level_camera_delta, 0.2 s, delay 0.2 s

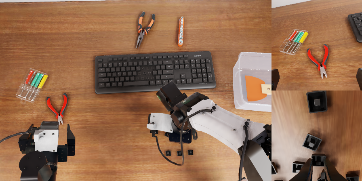R 141 877 195, 1 100 -1, 9 1 100, 15. L -234 763 179, -12 43 90, 98 18 4, 94. Camera 897, 1 93 36, 100 -1 0

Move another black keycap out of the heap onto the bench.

R499500500500501499485 L500500500500500500501
